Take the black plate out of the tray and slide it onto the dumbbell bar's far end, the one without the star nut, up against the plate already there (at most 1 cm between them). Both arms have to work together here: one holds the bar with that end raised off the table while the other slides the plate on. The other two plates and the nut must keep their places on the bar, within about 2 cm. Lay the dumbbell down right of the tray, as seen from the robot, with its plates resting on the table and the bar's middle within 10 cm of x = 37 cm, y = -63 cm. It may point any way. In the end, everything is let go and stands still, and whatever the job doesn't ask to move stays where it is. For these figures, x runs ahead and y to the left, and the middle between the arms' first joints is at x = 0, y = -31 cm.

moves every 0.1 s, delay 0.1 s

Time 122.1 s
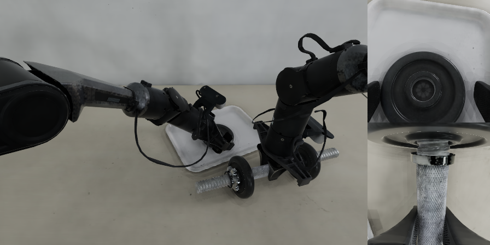C541 R547605324501600498526498403024 L523608358557573538556499417100

R499483504504492501490 L502505504
R498484505504493501490 L501503503
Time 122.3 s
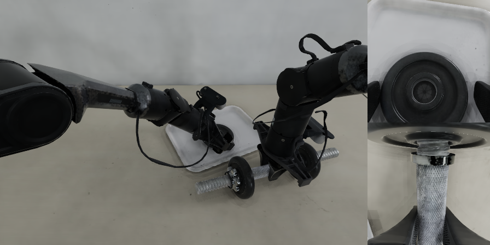C541 R547605323500600499528499404024 L523610358557573538556499417100

R498480507505493502490 L501501503
R497477508506494502490 L502500503
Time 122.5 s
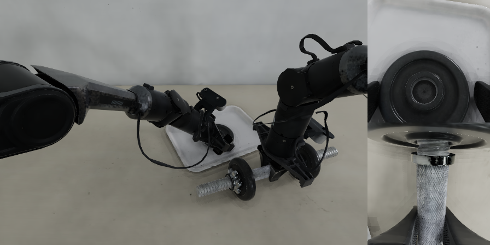C541 R547605323500600498530498405024 L523610358557573538556499417100

R497475510507494502490 L502501504
R496472511507494502490 L502501504
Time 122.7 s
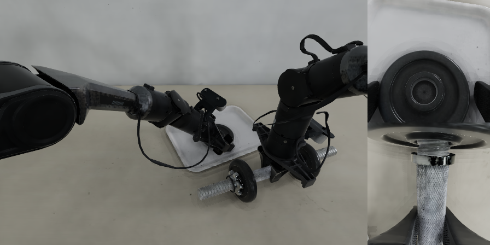C541 R548605322501600498533498406024 L523611358557573538556499417100

R496470513508495503490 L501501503
R495467514509494503490 L501501503
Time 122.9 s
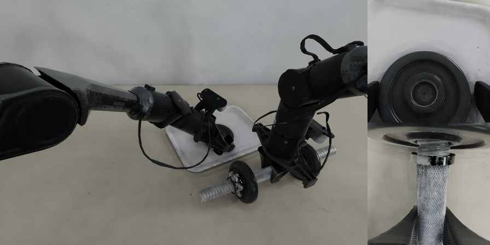C541 R548605322501600498535498407024 L524611359557573538556499417100

R495467515509495503490 L501500503
R495467515509497503490 L501499503
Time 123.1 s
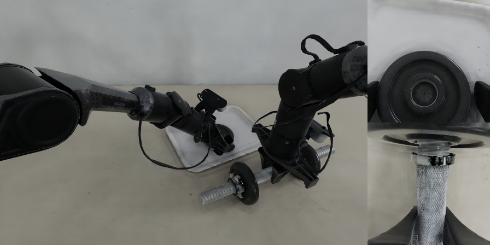C541 R548605322501600498537498407024 L524611359557573538556499417100

R495467516509498503490 L500499503
R494467516509498503490 L500499503
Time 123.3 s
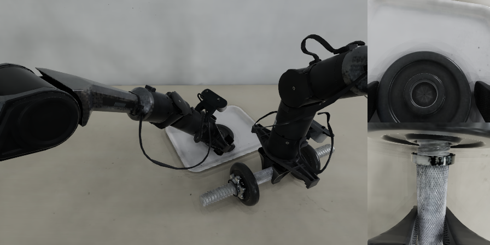C541 R548605322501600497538497408024 L524611359557573538556499417100

R494467516509499503490 L500499503
R494468516509499503490 L500499502
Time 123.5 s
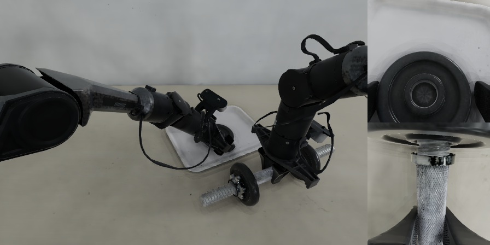C541 R548605322501600497538497408024 L524611359557573538556499417100

R495467516510499503490
R495469516509499503490
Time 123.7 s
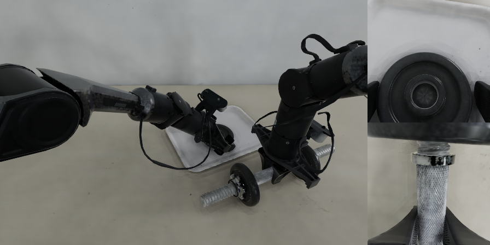C541 R548604321501600497539497408024 L524611359557573539557500418100

R495473516509499503490
R495478515508499503490
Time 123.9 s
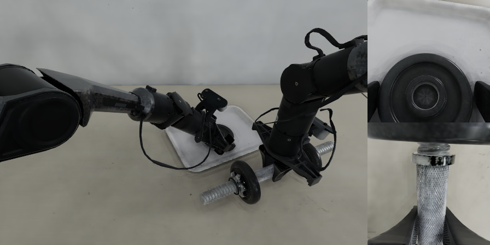C541 R547601322500600499539499408024 L524611359557572539557500418100

R496483512507500502490
R498489508504500502490
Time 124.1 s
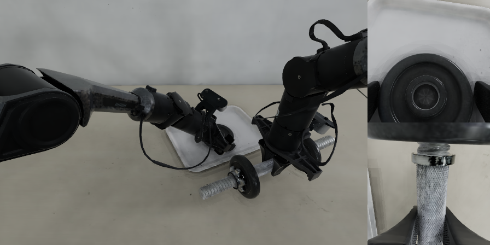C541 R547598324499600503540503408024 L524611359557572539557500418100

R499495504
R500499502
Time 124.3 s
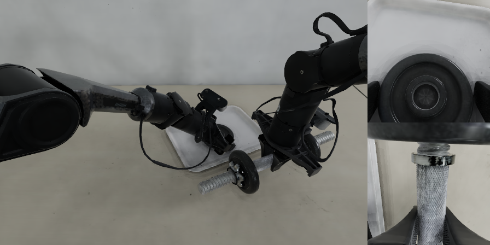C541 R546597325498600504540504409024 L524611359557572539557500418100

hold
R500500502
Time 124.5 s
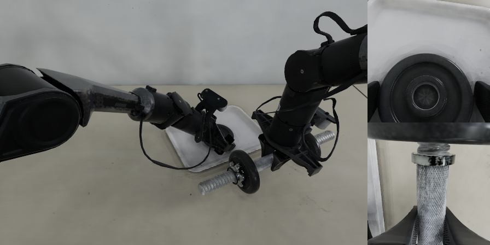C541 R547597325499600504540504409024 L524611359557572539557500418100

R500500502
hold
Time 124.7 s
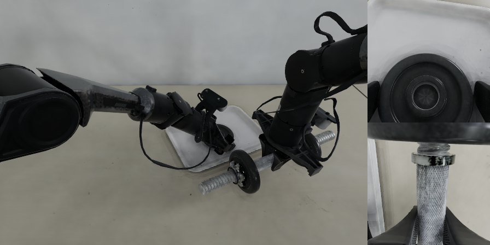C541 R547597325499600504540504409024 L524611359557572539557500418100

hold
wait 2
R500499501501498499490 L500500500499501500460
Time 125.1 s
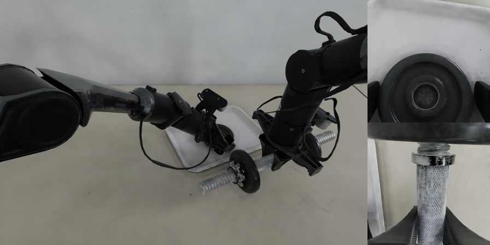C541 R547597325498600504540504408024 L524611359557572539557500418100

R501498501501496498490 L500500500500501500460
R503497501501491496490 L500500500500501500460
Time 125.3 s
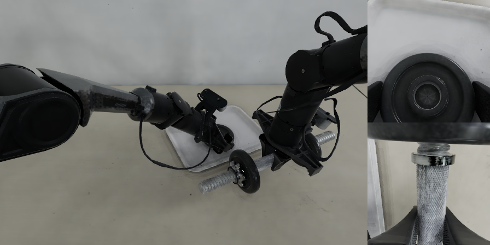C541 R547597325498600504540504409024 L524611359557572539557500418094

R505495501501486495490 L500500500500501500460
R507492502502480493490 L500500500499501500460
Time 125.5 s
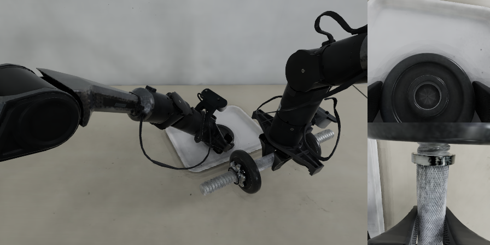C541 R547597325499600505545504411024 L524611359557572539557500418094

R508491502502477491490
R509490502502475491490 L500496500500500499490
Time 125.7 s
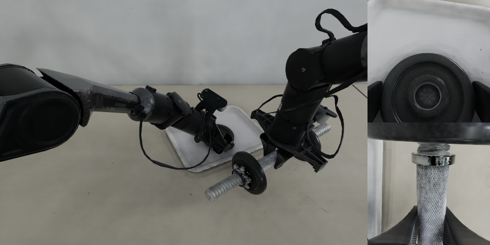C541 R548596326502600505555503417024 L524611359557572539557500418094

R509490502503475490490 L499492501
R509490502503474491490 L495486505500495499490
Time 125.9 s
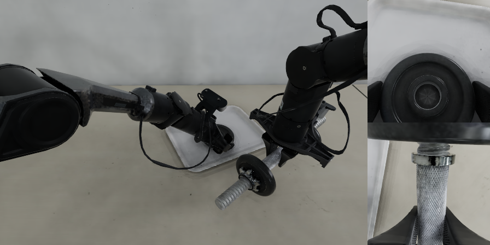C541 R550594326505600507566502425024 L524611359557572539557500418094

R510491502504475491490 L490480508500491499490
R510492502504474491490 L483472515502485497490
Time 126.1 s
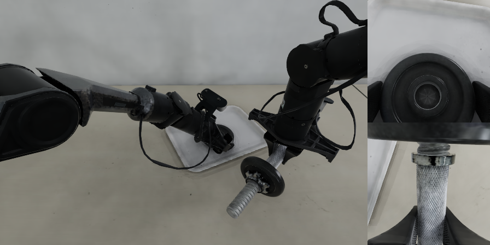C541 R550593326506599508573501432024 L523611359556573539558499418094

R511493501504474491490 L478465522505480495490
R511493503505474491490 L477457529509477491490
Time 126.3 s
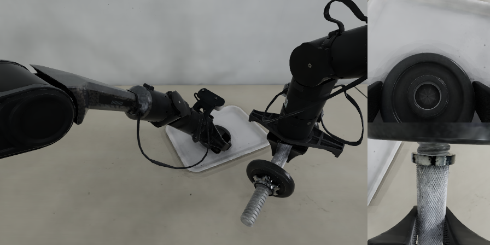C541 R552591326509599511583498445024 L519611359551575541564498424094

R510493505506473492490 L477448535512475488490
R509493506507473493490 L480438536514477484490
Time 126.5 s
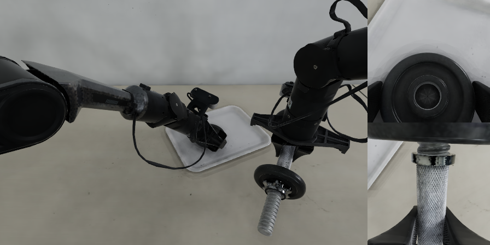C541 R553591325510599512589497454024 L516610360549574546571498429094

R509493508507473493490 L482430536516477480490
R510493509508474493490 L486430532516480481490
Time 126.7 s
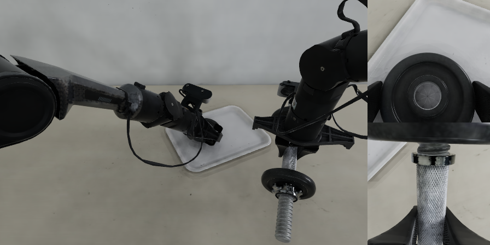C541 R554590325510598516594496467024 L513606364546571554578496438094

R508494509507482495490 L492436525515487481490
R508494510507481495490 L494435521515490479490
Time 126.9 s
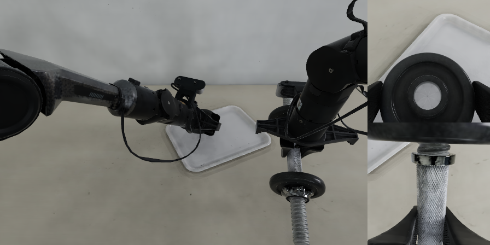C541 R555589325509598519598494482024 L510600367544564562585492448094

R507493511508479496490 L499430516514492474490
R507492511509475496490 L503422513514493470490
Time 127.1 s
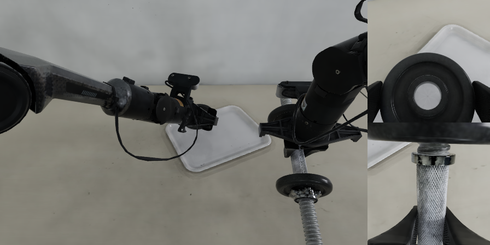C541 R556589325509597521599493490024 L508597368545560565587486452094

R504493511508481497490 L506428512514496475490
R503493512508481497490 L510426507514499474490
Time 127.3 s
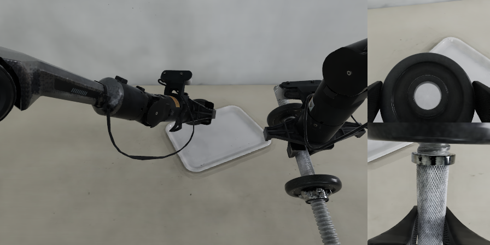C541 R558588325507597523600492500024 L508593368548556568587480455094

R502493513509480498490 L511425501513501472490
R503492514510476498490 L514424494510503469490
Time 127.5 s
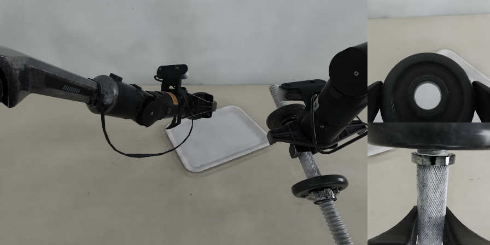C541 R558588324506597524599492509024 L508588368551550570586473456094

R503491515511473498490 L516422489508506467490
R502490515511473498490 L518423483506508467490
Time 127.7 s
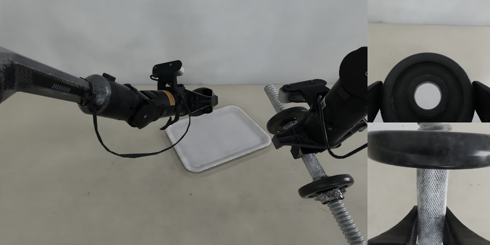C541 R559588324503597526597492521024 L509583367557544570582463457094

R501490516512473499490 L519425478504510468490
R501490517512474499490 L519430472502513469490
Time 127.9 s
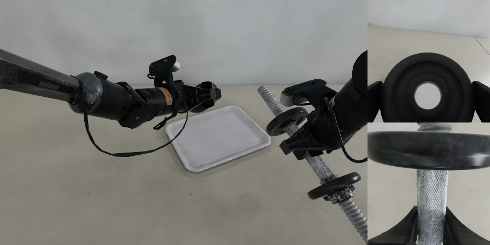C541 R560587323497596527592492539024 L511577363565536567574449456094

R501489518513474500490 L518433468500514470490
R501489519513476500490 L516438467498515473490
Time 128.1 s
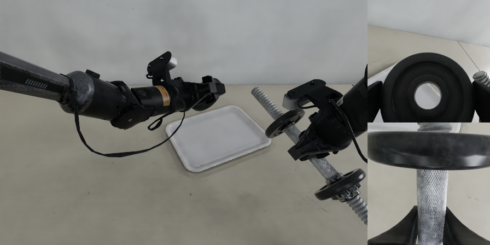C541 R560587323493596528587492549024 L513573359571532563567441455094

R501489519513480500490 L515443469498514476490
R501490519512484500490 L513447472499513479490
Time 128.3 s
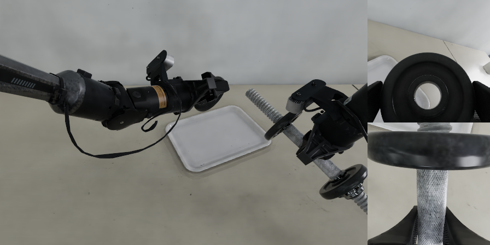C541 R560587323486595529576492564024 L515569353578527556556430455094

R501490519510492500490 L510452482502509483490
R501491518509493500490 L508455484502508485490
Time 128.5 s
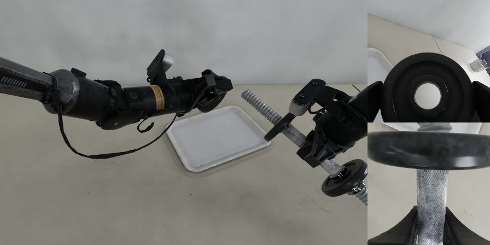C541 R560586324484594530572490569024 L516568351581526553552427456094

R501492517509493501490 L506456485502507486490
R501492516509493501490 L506457484502507486490
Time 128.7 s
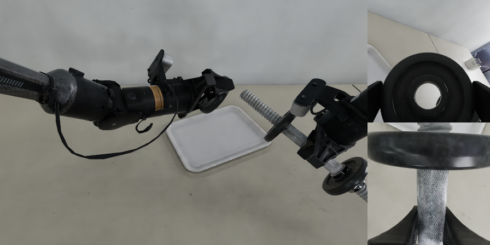C541 R560586324482594530568490572024 L517567349583525551549425457094

R500492516508493501490 L507457485503507486490
R500493515507495501490 L507457486504507486490
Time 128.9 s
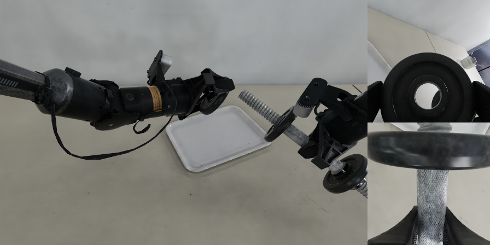C541 R561585324480593531563488577024 L517566346584524548546422458094

R500494515506498501490 L506458489504506487490
R500494516507494501490 L505459489504506488490
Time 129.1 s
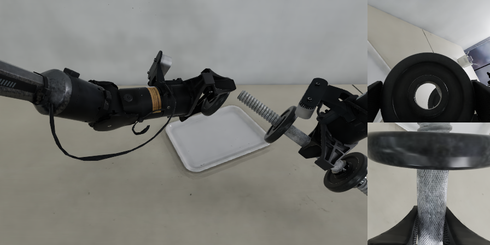C541 R561585324478593530560488579024 L517566345586523546544420459094

R501494516507489501490 L505459488504506488490
R501493516508488501490 L505460489504506488490
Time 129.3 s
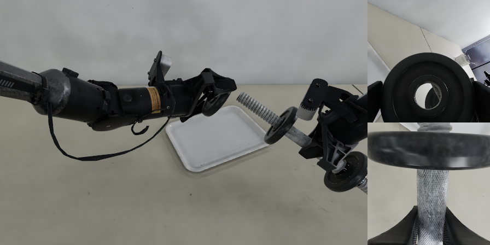C541 R561585324476592530555488583024 L517565344586523545543419459094

R500493516508487501490 L505460491505505488490
R499493515507487502490 L504461493505505489490
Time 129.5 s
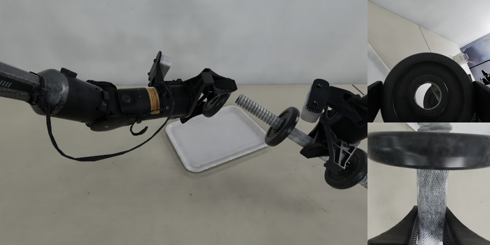C541 R561585324474592530549486586024 L518565343587523544542419460094

R498494514506490502490 L504461495506504490490
R498495512505493502490 L504461495506504490490
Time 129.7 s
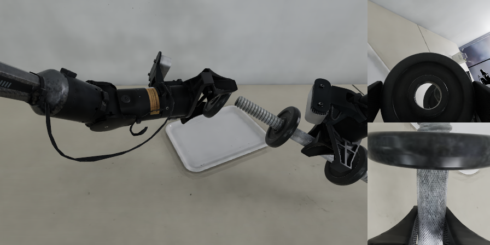C541 R561585325471591529541484590024 L518565343587523543541418460094

R497495512504498503490 L504461496506503490490
R497496511503501504490 L504465496506503491490
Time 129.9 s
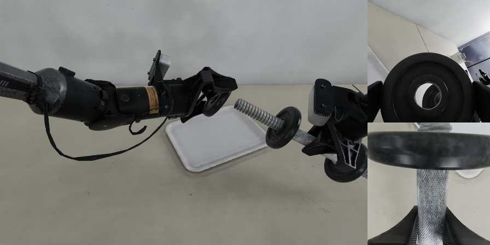C541 R562585325470591529535482592024 L518562342588520543539418458094

R497496511503503504490 L504475498504502493490
R497496511503503504490 L502486499502501496490
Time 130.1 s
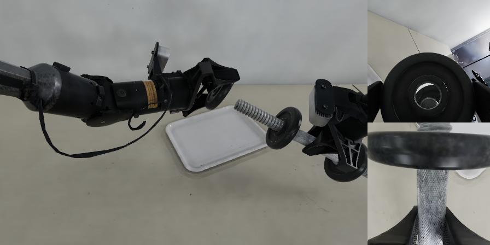C541 R562585325470591529534482592024 L519556342590514542534418455094

R497496511502503503490 L501495501
R497496509502503503490
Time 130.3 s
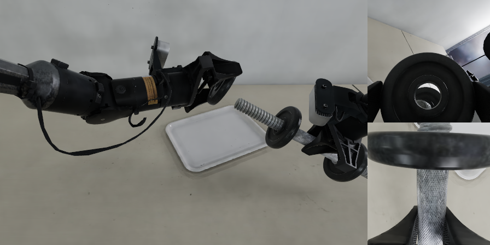C541 R561585326469591529535483592024 L519555342590513541533417454094

R499496507502503502490
R499498504
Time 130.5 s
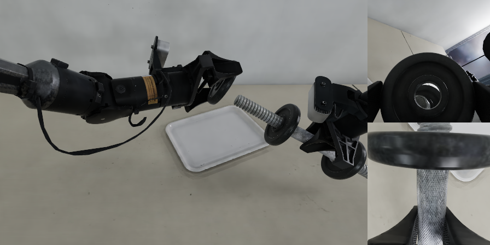C541 R561584327468590530536482592024 L519555342590512541532417454094

R500499502 L499502501
L499502501
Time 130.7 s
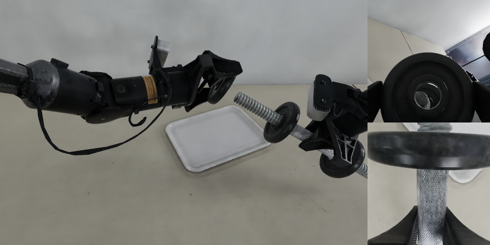C541 R561584328468589531537482591024 L519555342590512541532417454094

L500502501
hold
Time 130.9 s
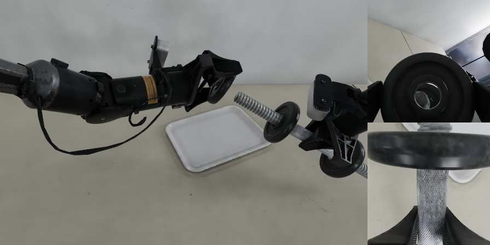C541 R561584328468589531538482591024 L519555342590512542533417454094

hold
L500502500
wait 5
L502506498501497497490
L504510496502494494490
L506514494502492492490
